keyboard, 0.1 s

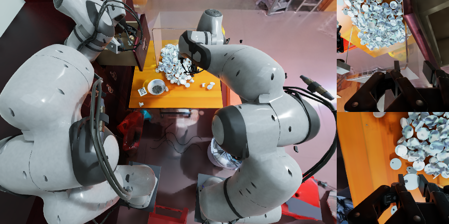R 90 717 551, -16 99 -3, 17 5 98, 30. L -184 495 618, 39 78 49, -80 3 60, 47. Camera 845, -6 92 38, 100 7 0

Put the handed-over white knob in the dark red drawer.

R> a16 r21 s9 k1 j5 x30 L> d19 f11 s20 i2 e5 l1 x11
